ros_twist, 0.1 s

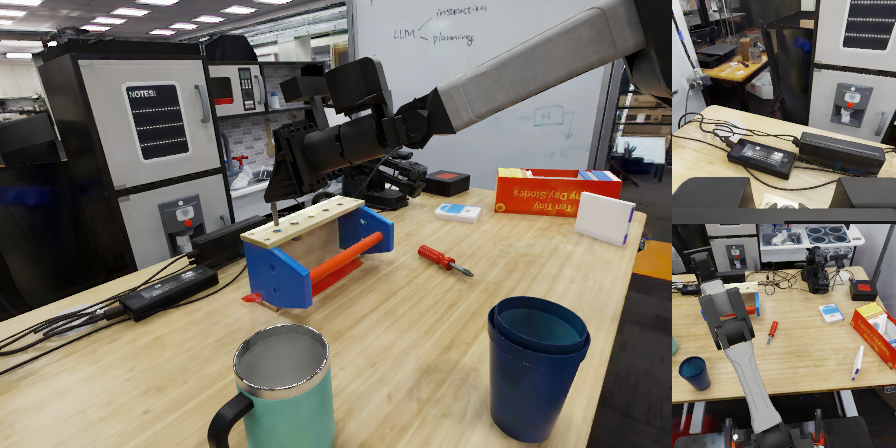R 668 231 182, 91 30 -28, 31 -95 -1, 15. Camera 238 587 342, 61 -71 -36, -77 -64 -5

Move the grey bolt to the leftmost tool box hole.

twist: {linear: {x: -0.002, y: 0.001, z: -0.043}, angular: {x: -0.01, y: 0.05, z: 0.00}}
gripper: {position: 0.000}
